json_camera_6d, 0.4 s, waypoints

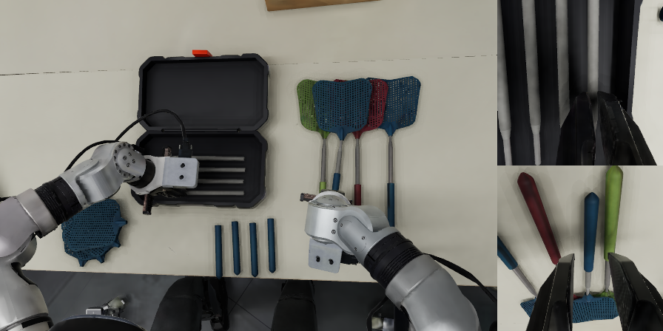R 142 66 807, 22 -3 98, -97 -13 21, 26. L -121 47 886, 49 32 81, -7 94 -33, 7. Camera 864, -17 -22 -96
{"right": {"position": [0.142, 0.066, 0.807], "rotation": [-0.116, 0.992, 0.057, -0.969, -0.126, 0.214], "gripper": 0.026}, "left": {"position": [-0.121, 0.047, 0.886], "rotation": [0.866, -0.110, -0.487, -0.068, 0.940, -0.333], "gripper": 0.007}}

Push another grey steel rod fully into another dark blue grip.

{"right": {"position": [0.051, 0.120, 0.784], "rotation": [0.028, 0.999, 0.032, -0.985, 0.022, 0.172], "gripper": 0.026}, "left": {"position": [-0.171, 0.000, 0.810], "rotation": [0.853, -0.012, -0.522, -0.064, 0.990, -0.128], "gripper": 0.000}}
